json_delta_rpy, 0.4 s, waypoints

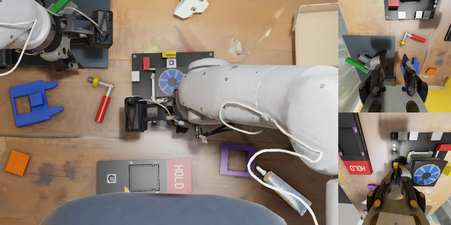R 350 -5 56, -3 25 -97, 99 11 0, 7. L 456 202 112, 2 -29 -96, -100 -8 0, 40. Camera 197 -6 1036, 16 1 -99, 6 -100 0

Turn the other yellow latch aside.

{"right": {"position": {"x": 3.4, "y": -1.1, "z": -0.1}, "rotation": {"roll": -0.2, "pitch": -0.4, "yaw": -0.1}, "grip": 0.20}, "left": {"position": {"x": 0.2, "y": -0.2, "z": 0.1}, "grip": 0.34}}
